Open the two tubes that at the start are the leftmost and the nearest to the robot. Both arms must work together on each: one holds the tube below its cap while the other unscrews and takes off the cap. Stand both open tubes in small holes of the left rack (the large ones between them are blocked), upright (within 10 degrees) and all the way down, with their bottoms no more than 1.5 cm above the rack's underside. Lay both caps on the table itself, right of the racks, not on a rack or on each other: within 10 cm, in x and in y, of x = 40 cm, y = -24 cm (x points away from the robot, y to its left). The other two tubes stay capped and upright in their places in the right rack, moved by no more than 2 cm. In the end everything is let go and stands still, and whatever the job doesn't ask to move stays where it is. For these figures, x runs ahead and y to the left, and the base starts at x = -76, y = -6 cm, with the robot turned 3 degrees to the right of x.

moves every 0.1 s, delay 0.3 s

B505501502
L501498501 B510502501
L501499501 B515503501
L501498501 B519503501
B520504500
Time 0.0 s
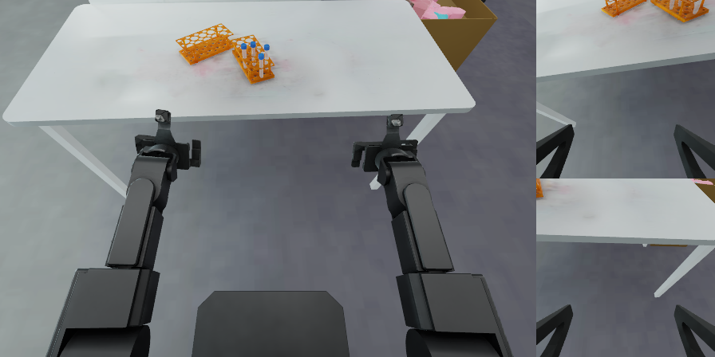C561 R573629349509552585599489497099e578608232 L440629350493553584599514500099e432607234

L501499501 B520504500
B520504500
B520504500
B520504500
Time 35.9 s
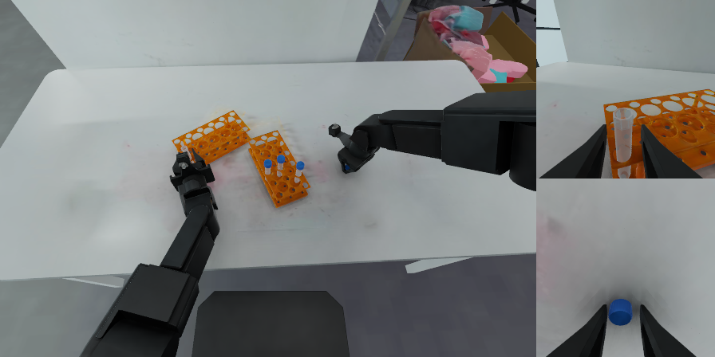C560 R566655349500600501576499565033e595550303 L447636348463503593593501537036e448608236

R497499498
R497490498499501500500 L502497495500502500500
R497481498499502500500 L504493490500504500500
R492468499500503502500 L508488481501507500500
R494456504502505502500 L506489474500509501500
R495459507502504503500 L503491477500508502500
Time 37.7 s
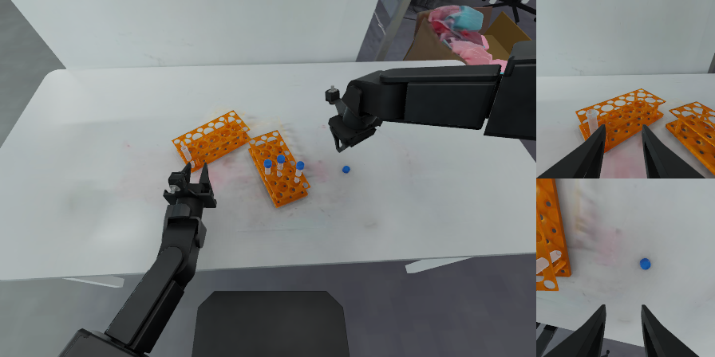C560 R551622344503600499589498546034e602533305 L463620327501502600600500499036e431604212

R454488494501503503500 L519488481501510501500
R456490493500503503500 L520491482500510501500
R455493492500503503500 L522491484500510500500
R455496492499504503500 L523492486500510500500
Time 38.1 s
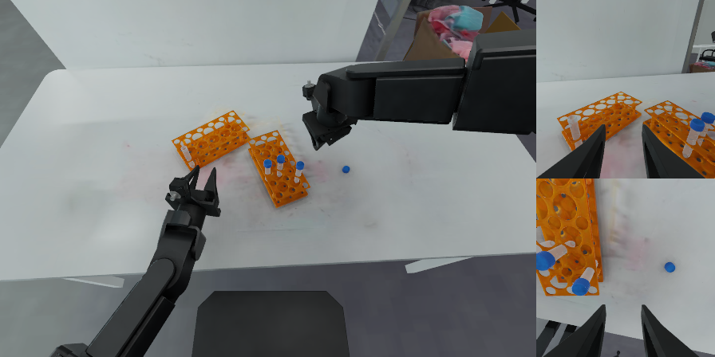C560 R536618342503600500591497541034e592534309 L470615321515501599599499485036e426601209

R458498491499504503500 L523494488500510501500
R464498495500505502500 L521496490500509501500
R476497498499504502500 L514496494501506500500e500499499
R482502500499504502500 L512496497501505500500e502500501
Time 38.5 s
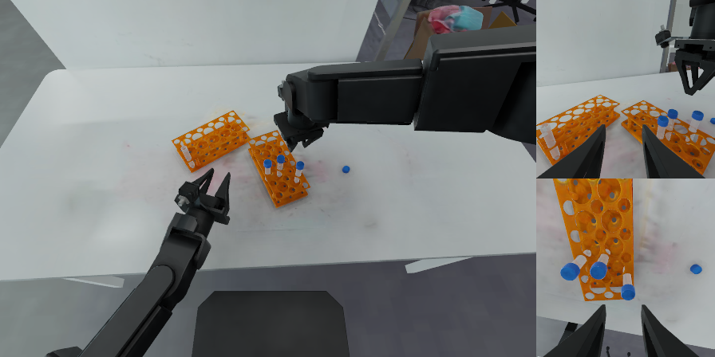C560 R520617338502600501593498537034e581537312 L480612317529501596596499471036e423600209

R487506501500505502500 L511497499501504500500
R487508499499504502500 L511496500501504501500
R488506499499503502500 L511497500501503500500
R491503502500503502500 L508498500501503500500
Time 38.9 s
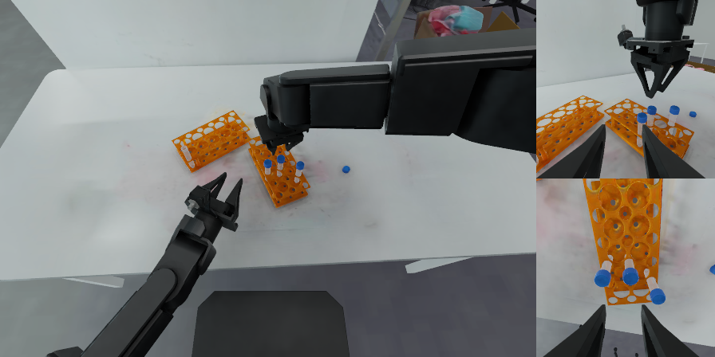C560 R511619337501600501594499533034e573539313 L486612315538501593593500462036e423600209

R492501502500503501500 L508499500
R493502501499503501500 L507499500500502500500
R491502501 L507499500500502500500
R493502501499503502500 L507499500500503500500
